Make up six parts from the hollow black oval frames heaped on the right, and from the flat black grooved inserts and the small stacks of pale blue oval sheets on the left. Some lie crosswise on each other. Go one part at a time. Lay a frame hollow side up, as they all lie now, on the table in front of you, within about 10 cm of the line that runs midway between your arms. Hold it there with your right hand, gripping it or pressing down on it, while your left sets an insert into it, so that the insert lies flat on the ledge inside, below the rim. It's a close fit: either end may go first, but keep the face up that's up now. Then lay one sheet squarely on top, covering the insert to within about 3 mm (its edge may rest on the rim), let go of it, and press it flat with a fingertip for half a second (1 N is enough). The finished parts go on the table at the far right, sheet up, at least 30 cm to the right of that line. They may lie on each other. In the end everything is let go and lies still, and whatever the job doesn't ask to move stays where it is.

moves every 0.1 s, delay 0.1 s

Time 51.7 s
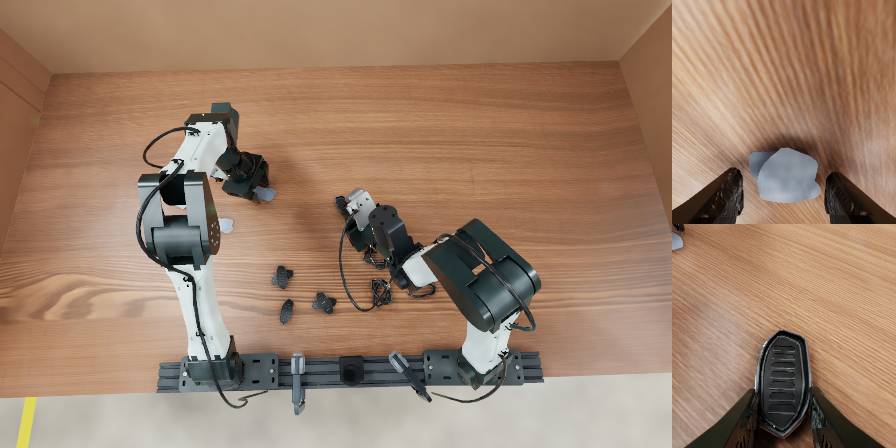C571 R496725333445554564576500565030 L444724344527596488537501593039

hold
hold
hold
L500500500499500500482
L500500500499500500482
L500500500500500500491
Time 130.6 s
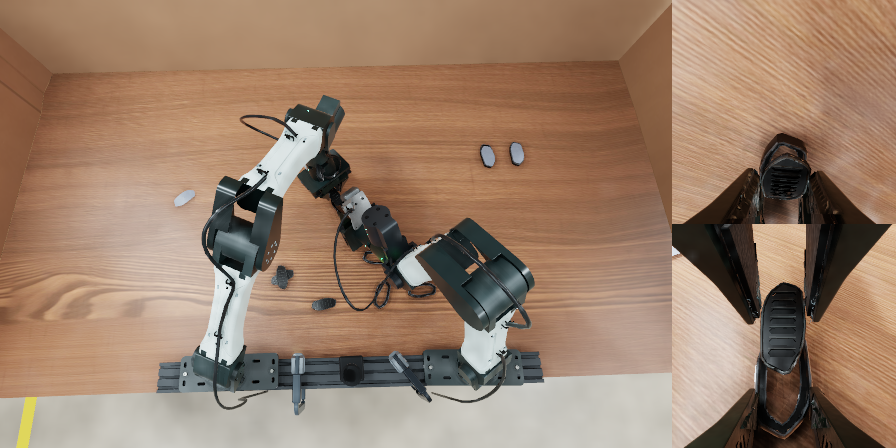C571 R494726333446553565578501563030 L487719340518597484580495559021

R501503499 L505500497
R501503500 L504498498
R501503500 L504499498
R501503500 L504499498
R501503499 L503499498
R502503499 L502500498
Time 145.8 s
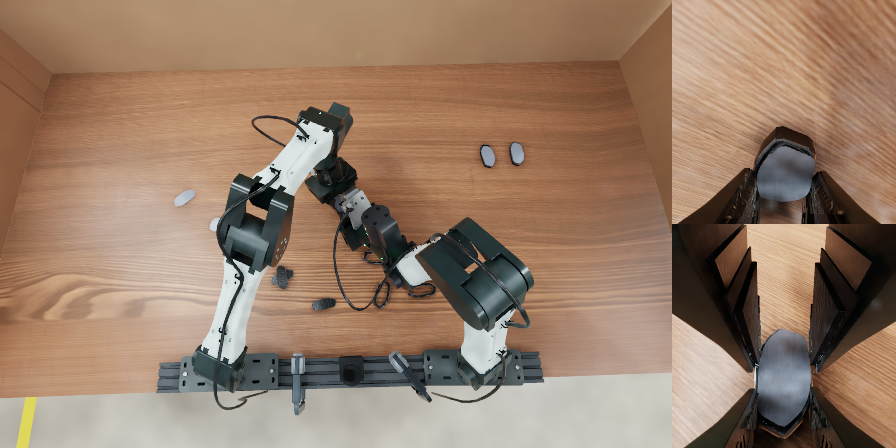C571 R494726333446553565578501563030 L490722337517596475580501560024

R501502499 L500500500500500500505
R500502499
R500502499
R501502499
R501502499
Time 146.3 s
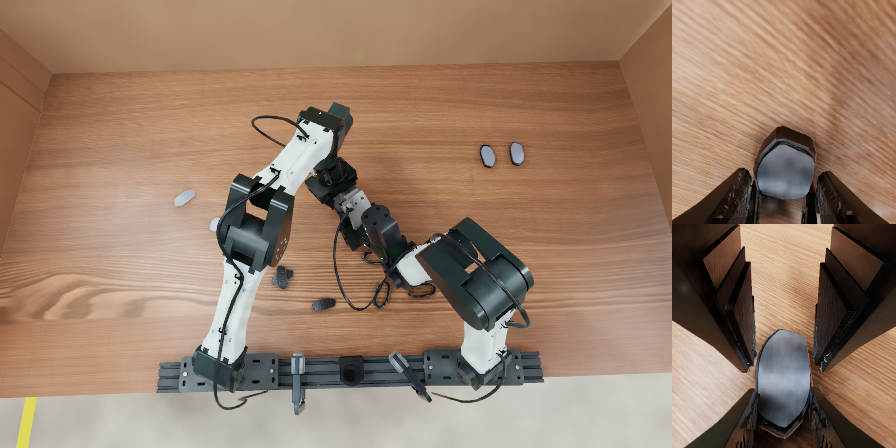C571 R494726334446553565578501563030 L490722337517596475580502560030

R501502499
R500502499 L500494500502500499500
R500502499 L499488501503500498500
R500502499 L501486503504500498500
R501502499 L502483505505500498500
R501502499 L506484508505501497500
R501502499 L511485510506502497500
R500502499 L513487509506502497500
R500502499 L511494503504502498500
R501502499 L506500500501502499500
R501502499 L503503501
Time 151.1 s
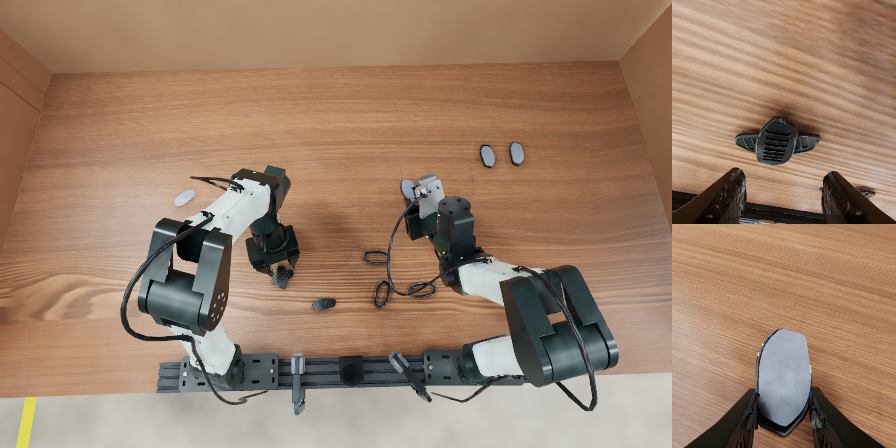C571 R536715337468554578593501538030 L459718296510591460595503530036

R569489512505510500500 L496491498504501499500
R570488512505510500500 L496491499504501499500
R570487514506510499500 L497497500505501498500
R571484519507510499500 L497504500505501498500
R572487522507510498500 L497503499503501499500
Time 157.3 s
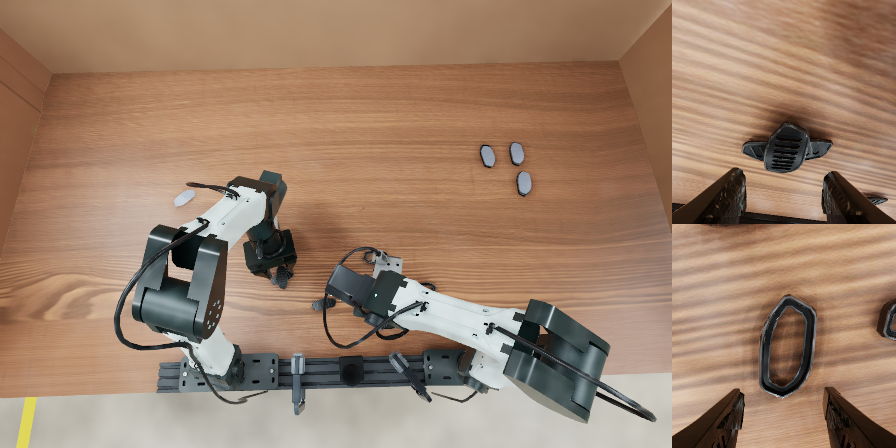C571 R513722278501599514599501485046 L457719295511592463596500528036

R499497500
R499498500
R499498501
hold
hold
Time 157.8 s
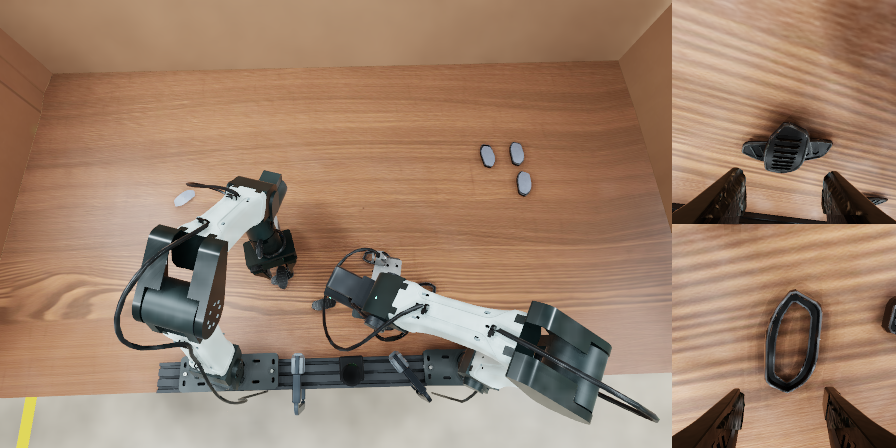C571 R512721278500599514599502485046 L457719295511592463596500528036

hold
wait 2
R504505504501502499500 L500504500500504500500
R507510507501505499500 L499508499500508500500
R509515506500505498500 L499511498500507500500
R512518504499505497500 L498513497499505501500
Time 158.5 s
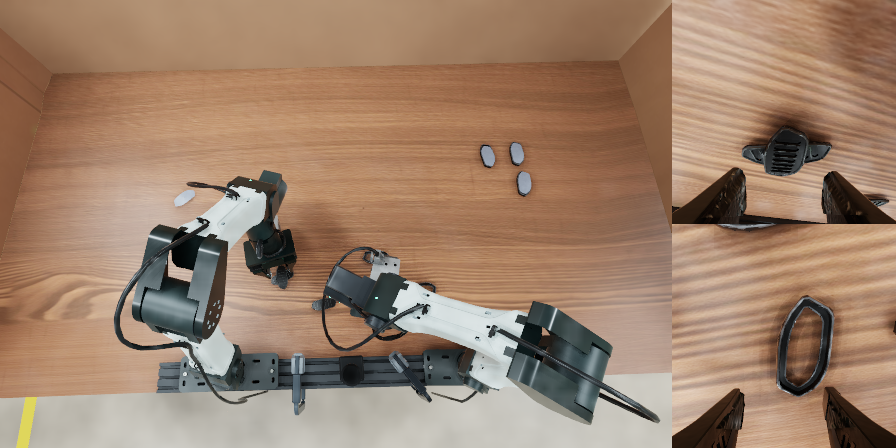C571 R511722279497599516599505484046 L457720296511593464597499526036

R511518502498504496500 L499513496498504501500
R512517500498503495500 L500512496497503501500
R511513499498502495500 L500510495496502501500
R511510499498502495500 L500508495496502501500
R510509500498502495500 L500507495497502501500
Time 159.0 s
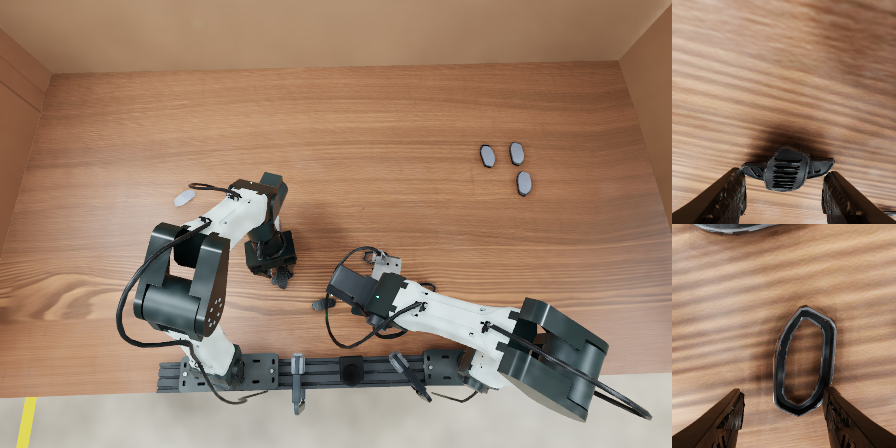C571 R511724280497599517598506482046 L457722296510593465597499524036

R510509500498502496500 L500507495497502501500
R510509500498502496500 L500507495497502501500
R508507499499501497500 L500505497497502501500
R507506499499501497500 L499503498
R504504499
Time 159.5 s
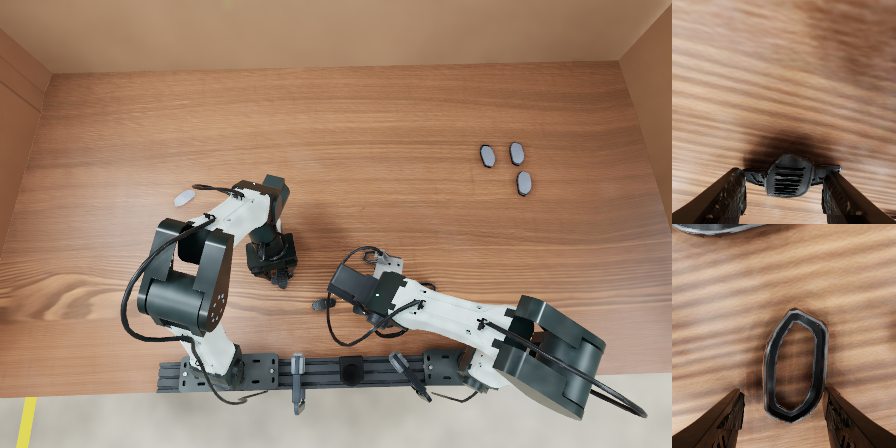C571 R513726280500599516598503481046 L457723295509592462597500523036

hold
hold
R500500501500500500479 L500500501500500500482
R500500501500500500480 L500500501500500500482
R500500500500500500491 L500500501500500500491
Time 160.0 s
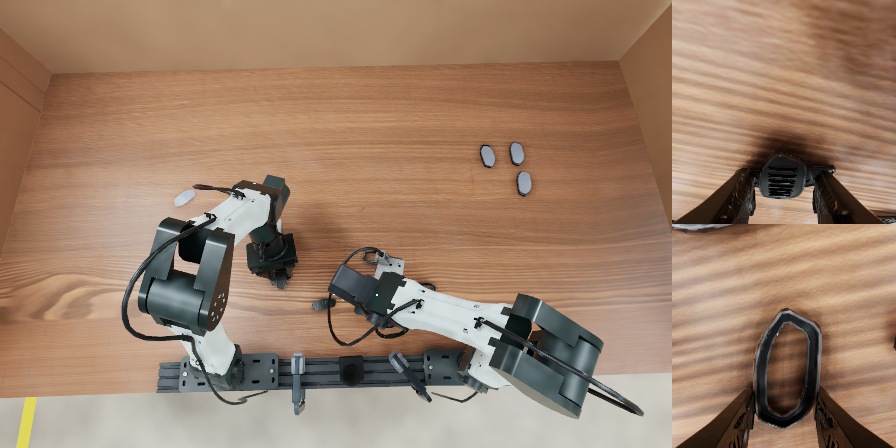C571 R514727280500599515598503481033 L457724295509592462598500522024

R500500500500500499495
R500500500500500499495
R500500500500500500495
R499500501500500500505 L499500502501500500506
R500500500
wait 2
R497484502500497500500 L500496501
R495468503500494500500 L500493500
R485460515502484503500 L500493502
R474458529503476507500 L500493502
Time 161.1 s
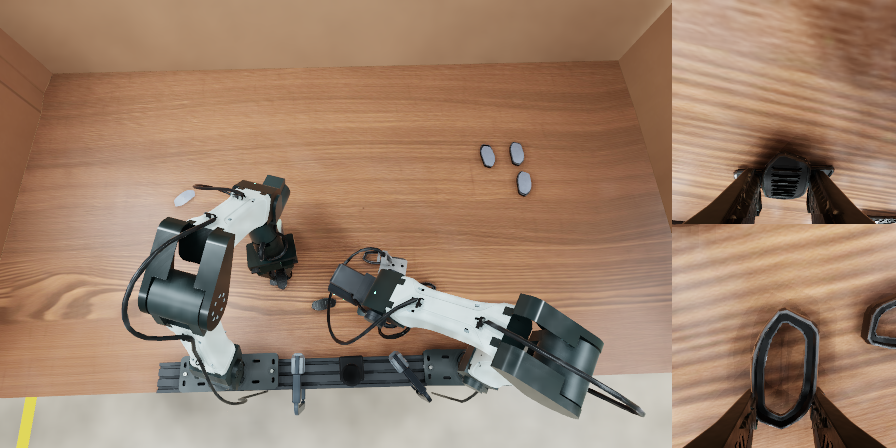C571 R516724279506599512598496483031 L457724295509592462598500522022

R470465548504467507500 L501494502
R467473562505460507500 L502494502
R466482570505454505500 L502494502
R463486572505450504500 L502494502
R464489571504451504500 L502494502
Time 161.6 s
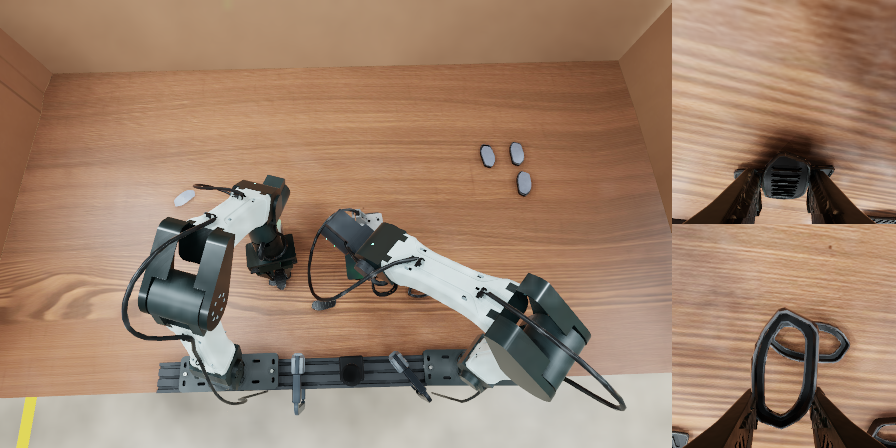C571 R507715302496598518599501517031 L457723295508592462598501521021

R464492570504453504500 L502494503
R469499561502461503500 L503495503
R473504552501468503500 L502497502
R477508535500478504500
R481509524500486504500
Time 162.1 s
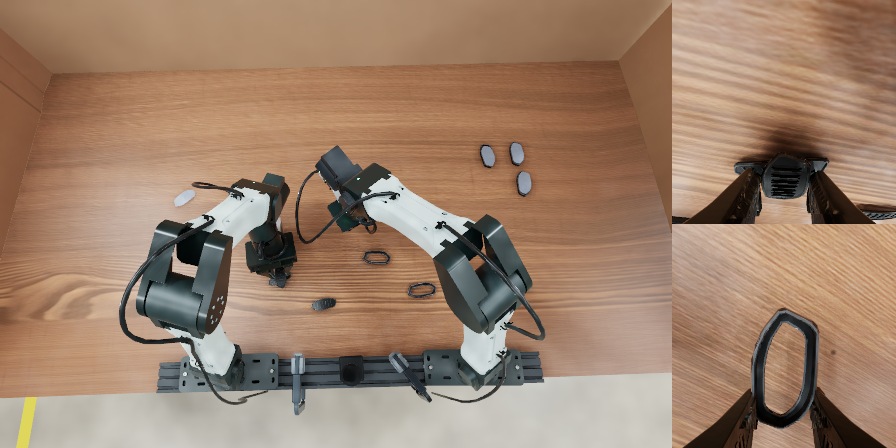C571 R499718328490598515583499556031 L457722295508593463598500521021

R484505512500491504500
R485501508500494505500
R486498506500495505500
R486497507500496506500
R487497506500497506500
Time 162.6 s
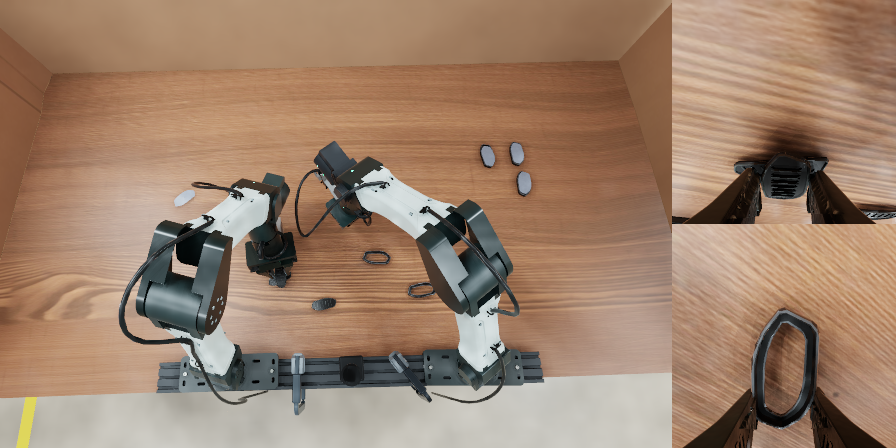C571 R498724331492599512578499562031 L457722295508593463598500521021

R487496505500497506500
R487494506500497506515
R486492506501497506515
R487491505501497506509
R487491505501497506500
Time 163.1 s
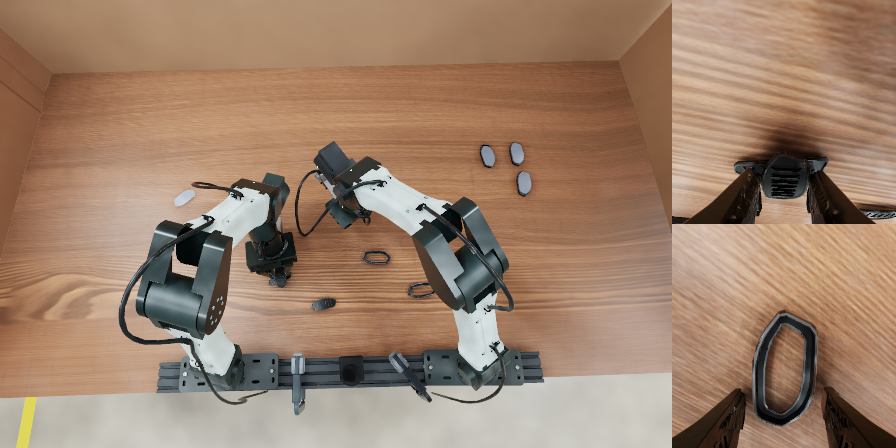C571 R498726331492599510578500562045 L457722295508593463598500521022

R487491505501497506500
R487491505501497506500
R488473505505498508500
R490457505508498509500
R494458504515499514500 L501492500
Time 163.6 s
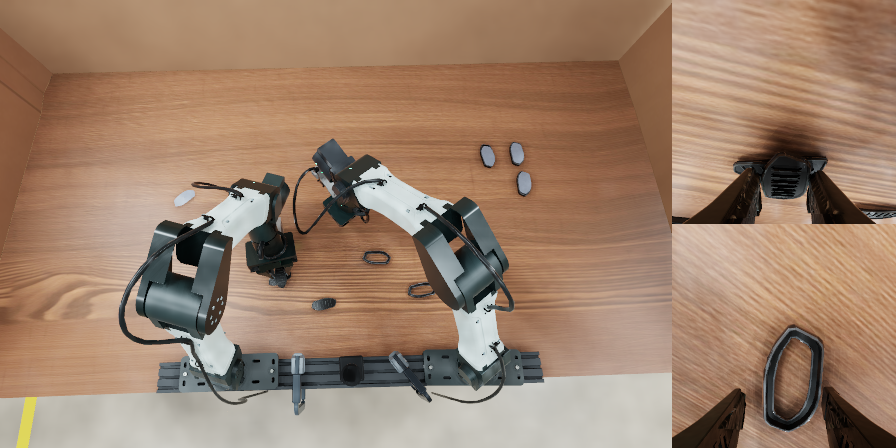C571 R496724332488599511577502563045 L457722295508593463598500521022

R496461502522500518500 L501483501501499500500
R504481491524500519500 L501478503501498500500
R511503482522500518500 L503476507502497500500
R514513478521500517500 L508483519502492500500
R515513477521500517500 L513491532503488501500
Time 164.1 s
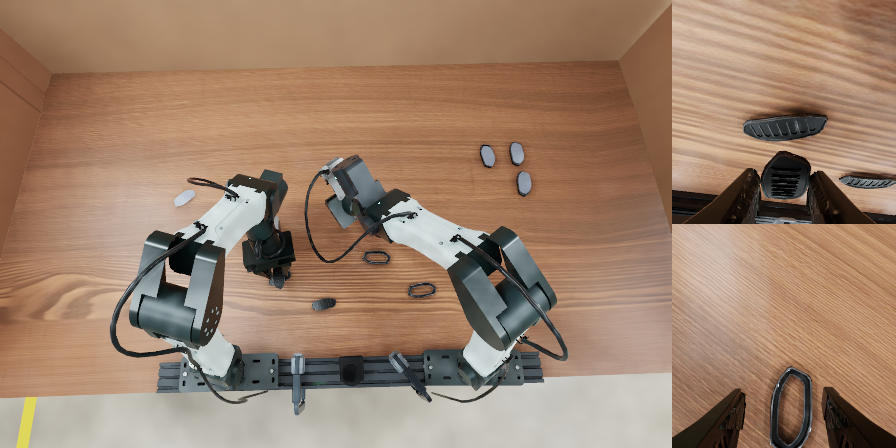C571 R492716336461580545577501564045 L457715294508592462598500522022

R513505481520500516500 L520495554506482500500
R512500483518500515500 L524500566506478501500
R510499486513500511500 L527502574506475501500
R509503488508500507500 L528503577507474501500
R508510489 L531504576506474501500
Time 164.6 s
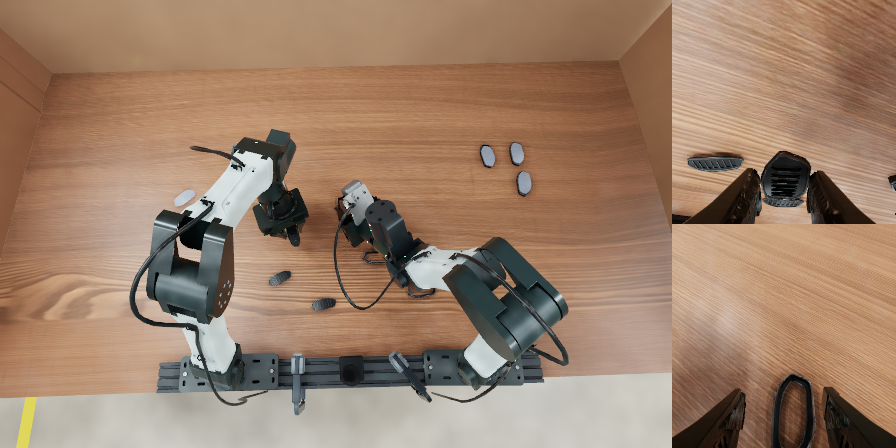C571 R494714333444548567577500564045 L466711319516596477591494541022

R507513490 L533505574506476501500
R505509492 L538513558503482501500
R505507493 L540520540499488502500
R505513493497500498500 L527521519497492502500
R505520493495500497500 L513518508497494502500
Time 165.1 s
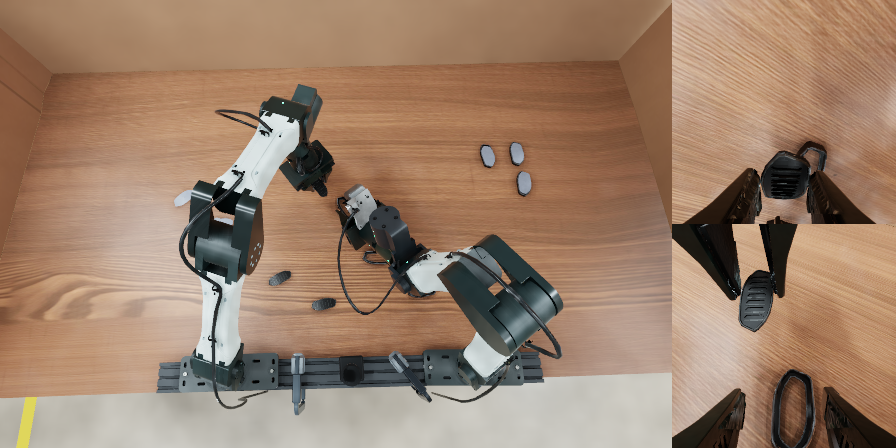C571 R495715332443547568577500564045 L480711344520597490581489557022

R504517494496500497500 L503511503498495501500
R503510496 L500509505498496501500
R502504497 L499510503498497501500
R502504497 L500510504498497501500
R502504497 L499510501498498501500
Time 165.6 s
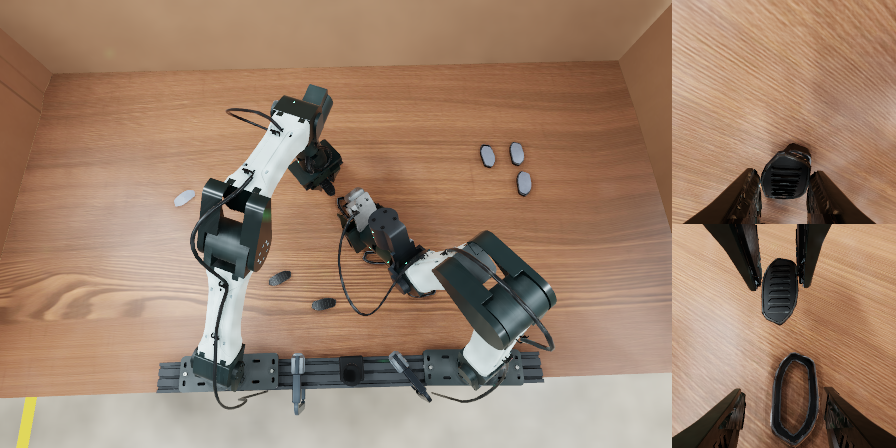C571 R495719331444550566577500564045 L483713344520597490580490559022

R502503497 L499507501
R502503497 L499503501
R502503497
R502502498
hold
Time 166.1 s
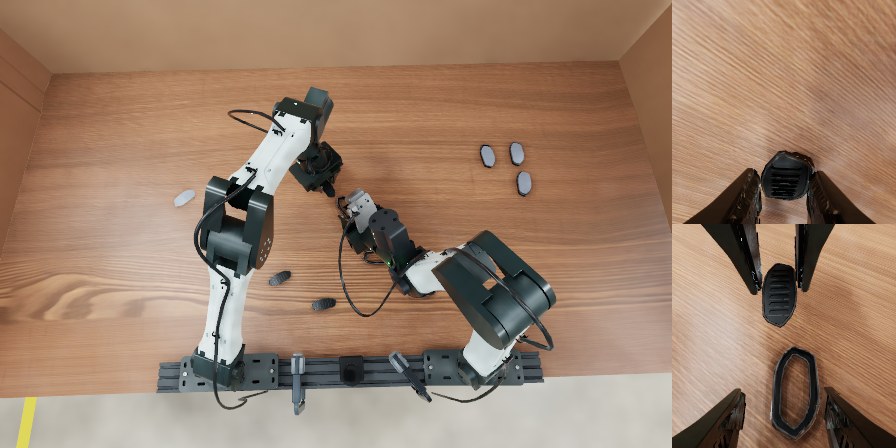C571 R496720330445551566577500564045 L483715344519597488579491561022

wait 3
R502499500
R505499499500501501500
R507499499
R508498499500502501500
R505496500
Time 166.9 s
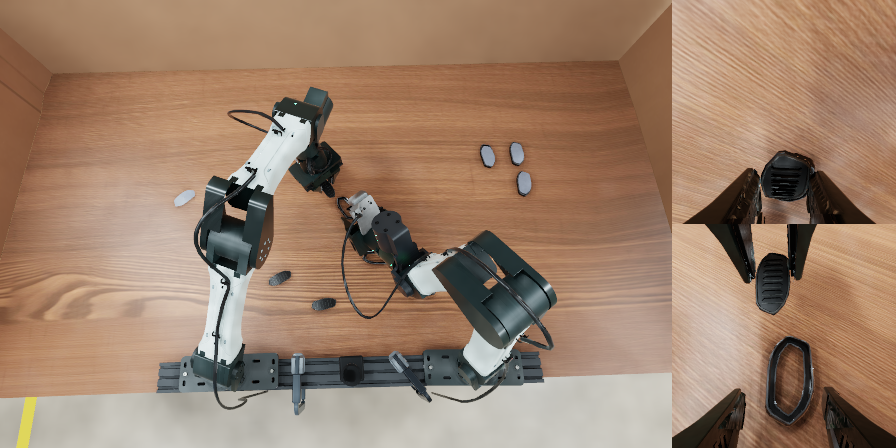C571 R498721330446552566577500563045 L483715344519597488579492561022

R503494500
R502492502
R501491502
R499490502
R498490502
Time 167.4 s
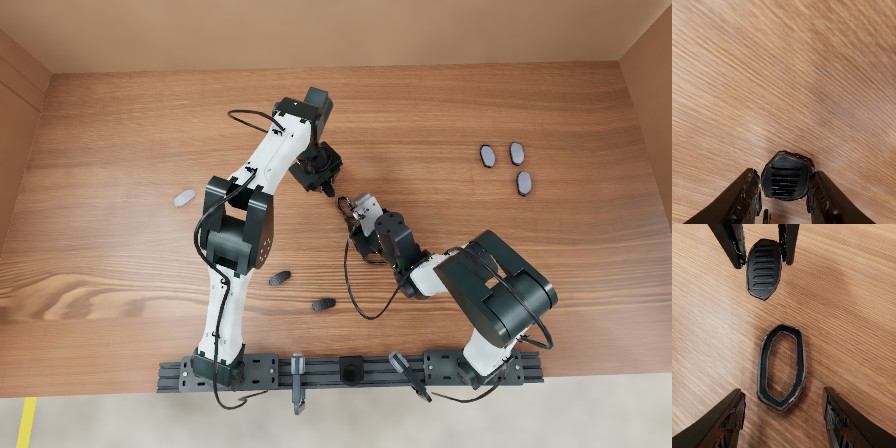C571 R499722329447553566578500563045 L483715344519597488579492561022

R498490502
R498490502
R498490502
R499492501
R499496501
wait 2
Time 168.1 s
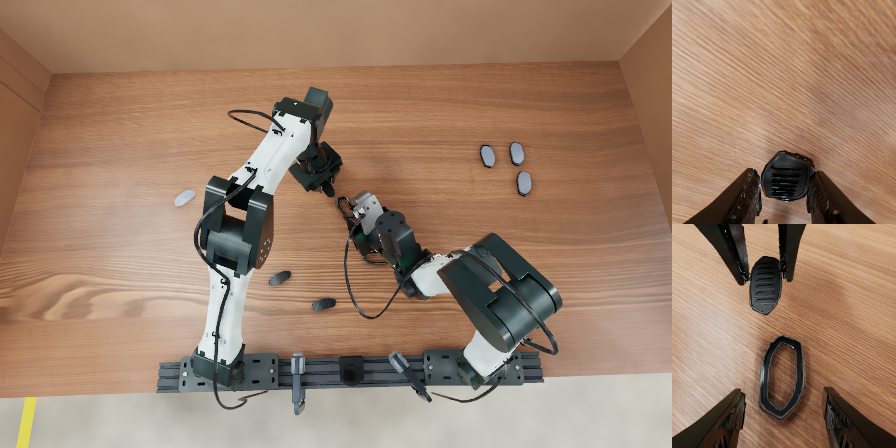C571 R499720330446551567578500563045 L483715344519597488579492561022

hold
R497505504499501499500
R495510507
R494514509498501498500
R494517509497501498500
R495514507497501498500
R496513506498501498500
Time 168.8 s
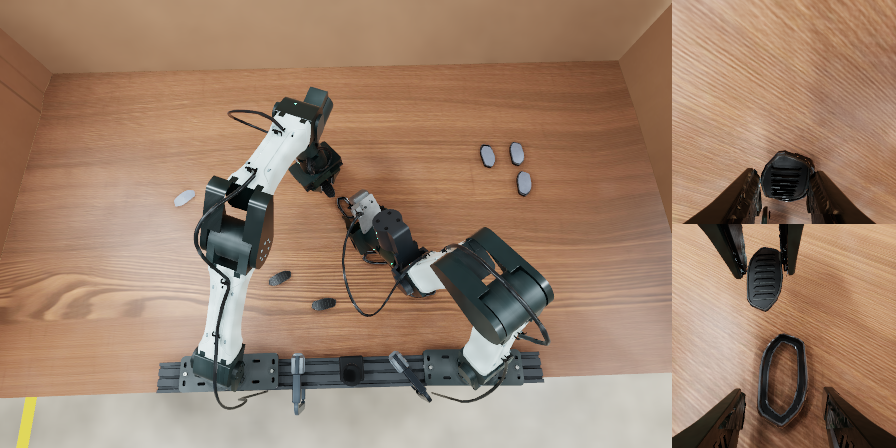C571 R498722331446552566578500563045 L483715344519597488579492561022

R497510504
R498509504
R498507504
R497507504
R497507504
R498507504
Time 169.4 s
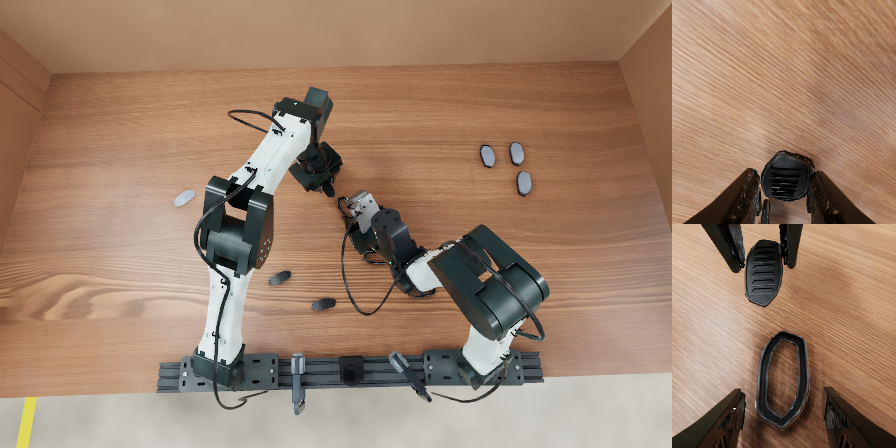C571 R498724331446553566578501563045 L483715344519597488579492561022

R499505503
R499502502
hold
hold
hold
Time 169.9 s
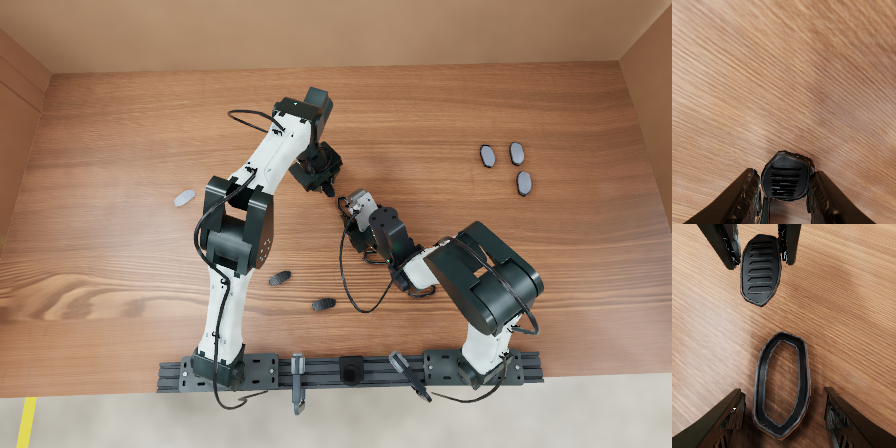C571 R497725332447554566578501563045 L483715344519597488579492561022

hold
hold
R500501500499500500480
R500501500499500500480
R500501499500500500491
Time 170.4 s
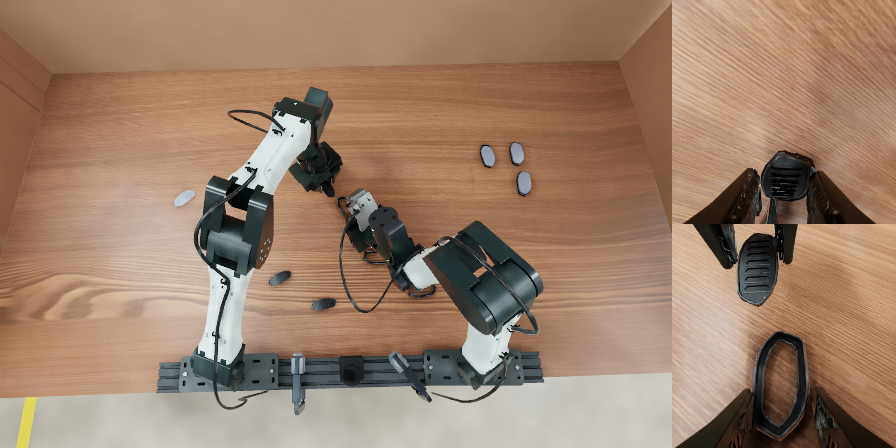C571 R497725332448554566578500562032 L483715344519597488579492561022

hold
hold
hold
R501501499500500500506
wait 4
R501502499 L509501495
R501504499499500499500 L518503490
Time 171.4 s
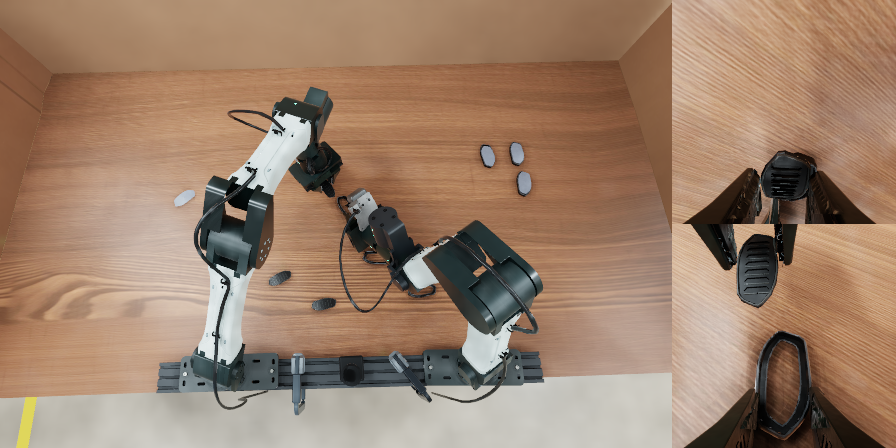C571 R497725333447554566578501562030 L483715345520597488579491561022

R501505498 L523508484497502501500
R501504498 L526514475493504503500
R501504499 L521515476492504503500
R501504499 L515515481492503503500
R501504499 L509506489495501502500
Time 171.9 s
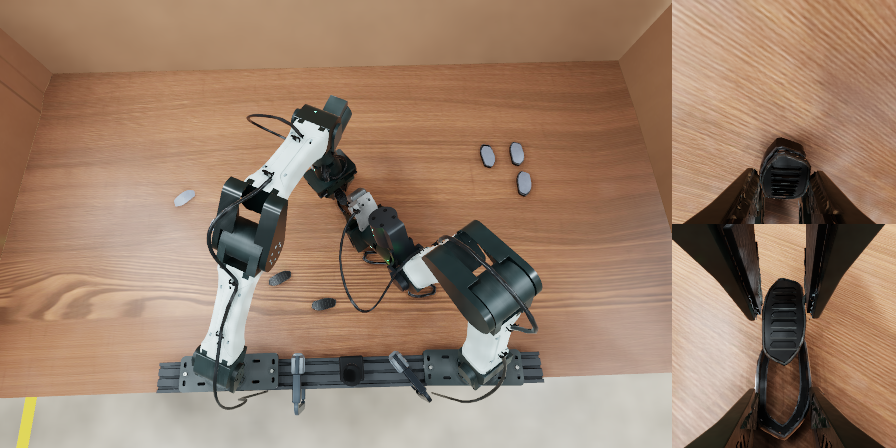C571 R497725333447554566578501562030 L491719341518597485582494557021

R501504499 L506501494
R501504499 L504498495
R501504499 L503499495
R501503499 L503499495
R501503499 L503499494
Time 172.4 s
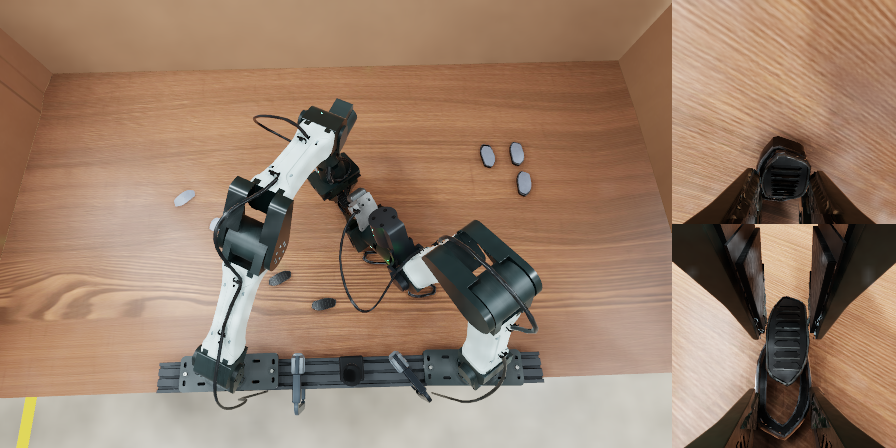C571 R497725333447554566578501562030 L492720340517597483582496556021

R501503499 L502500496
R501503499 L502500496
R501503499 L502500497
R500503499 L501500498
R500503499
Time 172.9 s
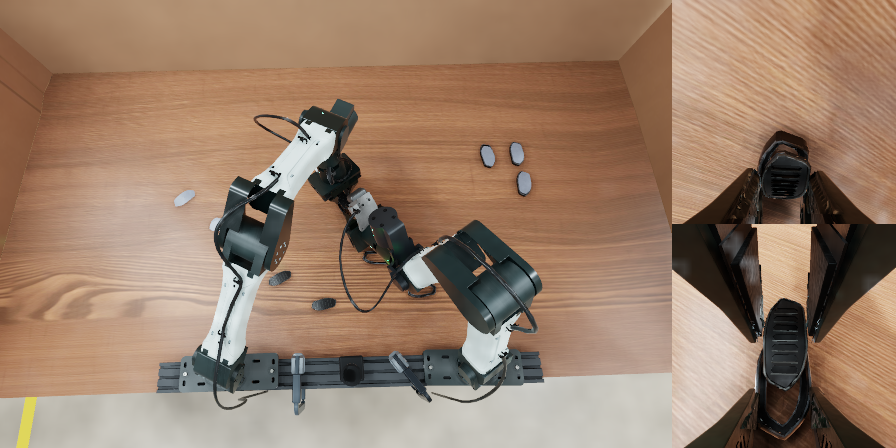C571 R497725333447554566578501562030 L492720339516597482582497557021

R501503499
R501503499
R501503499 L502503496498500501500
R501503499 L504506492496500502500
R501503499 L506508491497500502500
R501503499 L507507493498501501500
R501503499 L504505496
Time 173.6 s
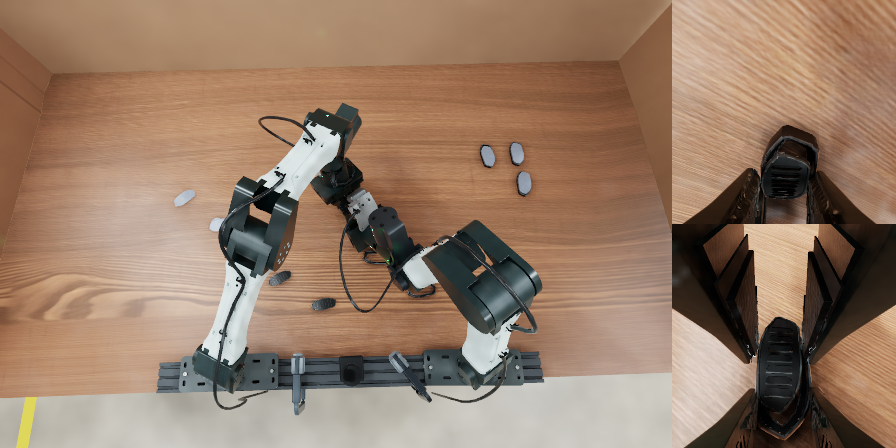C571 R497725333447554566578501562030 L493721336514597478582501557021

R501503499 L501506498
R501503499 L500505499
R501503499 L500505499
R501503499 L499505499
R501503499 L500504499
R501503499 L500504499
R501503499 L500504499
R501503499 L499503499
R501503499 L499503499
R500503499 L499503499
R500503499 L499502499
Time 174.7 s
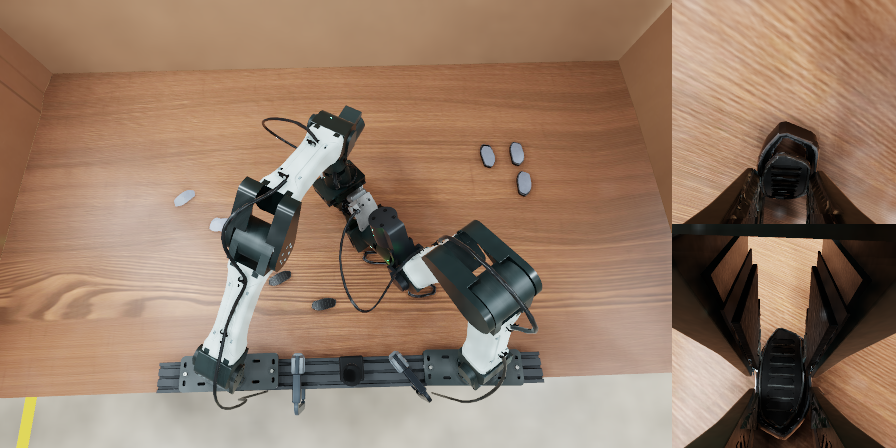C571 R497725333447554566578501562030 L494722336514596478583501556021

R501503499 L499502499
R501503499
R501503499
R501503499 L500500499499500500514
R501503499 L499500499499500501509
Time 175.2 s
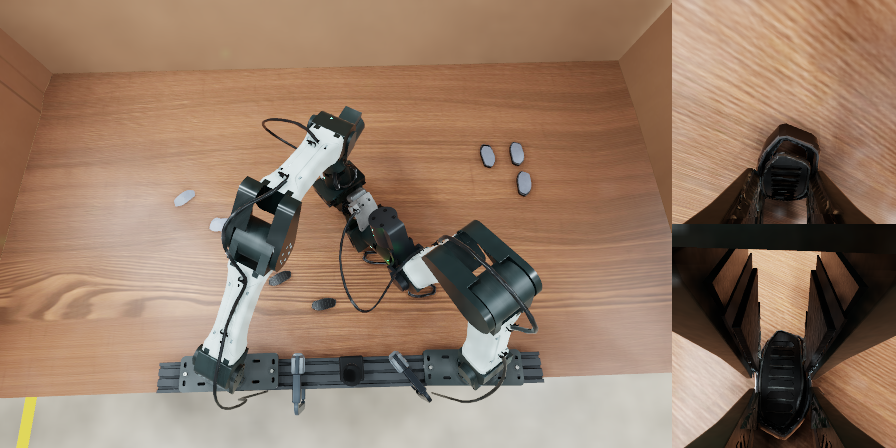C571 R497725333448554566579500562030 L494722335514596477583502556024

R500503499
R500503498
R499503498
R500503498
R499503498 L501500502
R499503498 L502500502
R500503498 L501500502
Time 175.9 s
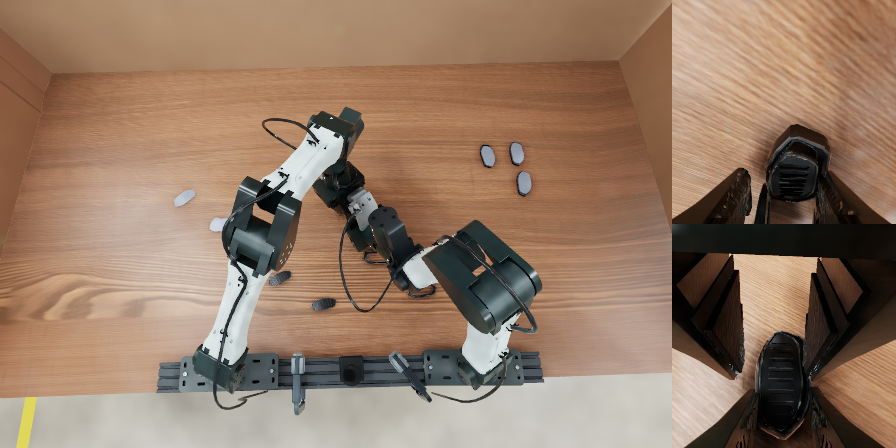C571 R498725333448554567579500561030 L494722335513596476582503556031

R500503498
R499503498
R499503498
R499503498
R499503498
R499503498
R499503498 L501495501502500499500
R499503498 L501490501
R500503498 L501491500
R499503498 L501491501
R499503498 L501491501
R499503498 L501491501
R499503498 L501491501
R500503498 L501491501
R499503498 L501491501
R499503498 L501491501
R499503498 L501492501
R499503498 L501492501
R499503498 L500492500
R499503498 L500494500
